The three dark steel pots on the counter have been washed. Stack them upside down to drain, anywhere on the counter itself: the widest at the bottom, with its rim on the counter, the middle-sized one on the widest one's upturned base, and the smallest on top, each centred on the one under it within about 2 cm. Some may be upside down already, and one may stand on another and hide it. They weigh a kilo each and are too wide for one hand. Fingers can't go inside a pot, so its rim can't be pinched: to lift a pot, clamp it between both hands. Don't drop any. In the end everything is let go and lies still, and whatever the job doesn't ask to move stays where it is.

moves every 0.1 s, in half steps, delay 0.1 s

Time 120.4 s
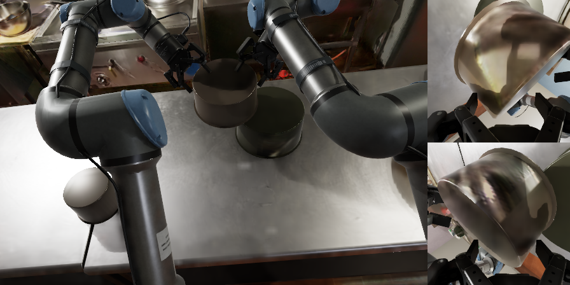C552 R511638420440565454575566495088 L478638419564560453574435517088

R504494499 L522496501
R504496499498502502500 L522496501498500498500
R506494499 L524496501
R504494499 L522496501
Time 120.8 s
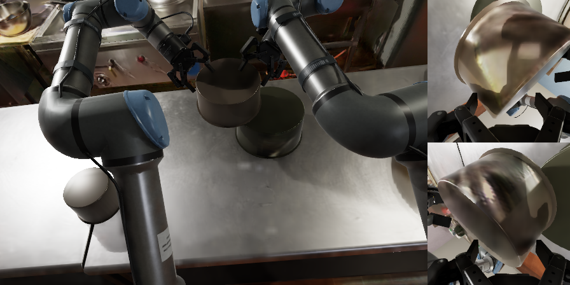C552 R514638420439565454575566494088 L481638419564560452574435517088

R502494498 L520496501
R504494499 L520496501
R502494498 L518496501
R502494498 L518496501498502498500
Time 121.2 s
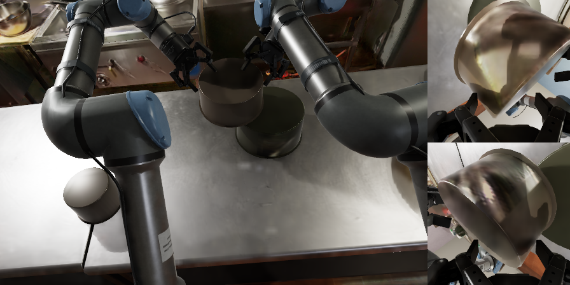C552 R516638420439564454575566493088 L483637419564560452574435517088

R500494498 L518498503
R500494498 L518498503
R498494498 L516498500
R498494498 L516496500
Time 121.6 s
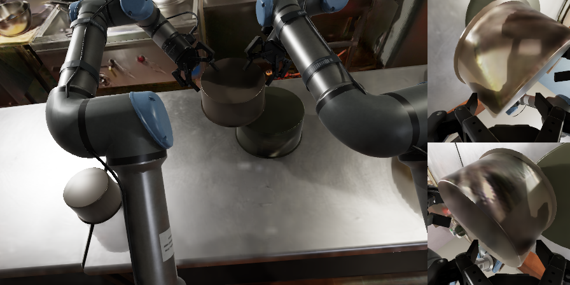C552 R517638420439564454575566493088 L484638419564559451574435517088

R498494498 L516496500
R496494497 L514496500
R496492497498500502500 L514496500
R498492498 L514496500
